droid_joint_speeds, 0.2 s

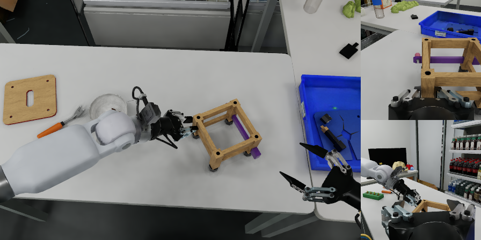R joints -9 -12 -52 119 74 17 -31, 409 -220 265, 57 80 -19, 82 -58 0, 88. L joints -5 -46 61 -91 -65 21 12, 571 -11 80, 38 -71 -59, -88 -48 1, 24. Camera 167 14 896, 45 3 -89, 7 -100 0

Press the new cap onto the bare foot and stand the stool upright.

[0.00, 0.00, 0.00, 0.00, 0.00, 0.00, 0.00, 0.02, 0.00, 0.00, 0.00, -0.01, 0.00, 0.01, 0.00, 1.00]
